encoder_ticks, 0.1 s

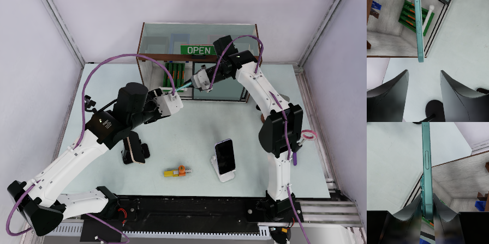R joints 23 121 120 -59 -61 -102, 407 15 255, -12 90 -41, 64 39 66, 12. L joints -39 67 70 -34 -6 43, 296 120 293, 73 -45 -51, -67 -38 -63, 40. Camera -169 6 955, 51 2 -86, 2 -100 -2
2309,3421,3413,1381,1348,887,12,1600,2806,2840,1659,1977,2541,40

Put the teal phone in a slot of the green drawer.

2308,3421,3409,1377,1346,880,0,1602,2825,2837,1674,1953,2552,40
